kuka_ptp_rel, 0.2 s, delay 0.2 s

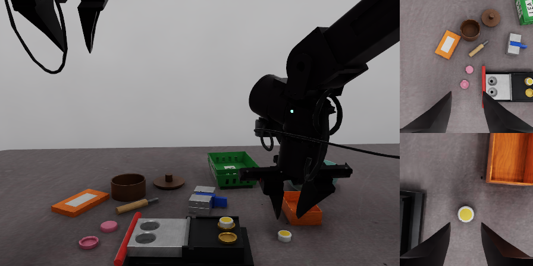R joints 29 88 54 -42 8 27, 278 -172 54, 26 1 -96, 2 -100 0, 33. L joints -41 90 115 -90 -18 -32, 278 139 314, 49 -4 -87, -8 -100 -1, 34. Camera -224 4 307, 97 -7 -23, -7 -100 0

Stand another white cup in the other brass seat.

R: PTP_REL {A1 -0.28, A2 1.28, A3 -0.94, A4 2.39, A5 -0.19, A6 -0.70}
R: GRIP(34.2)
L: GRIP(33.8)
